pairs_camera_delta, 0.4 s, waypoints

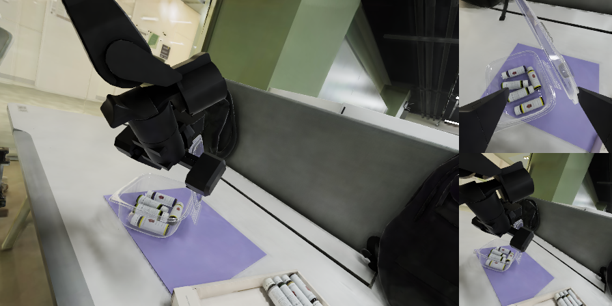R -99 42 428, 2 54 84, 88 40 -27, 86. Camera 318, 34 -91 -23

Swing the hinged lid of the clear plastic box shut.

position x=-39 y=+0 z=+17 rotation rx=-0.5 ry=-16.0 rz=-13.9
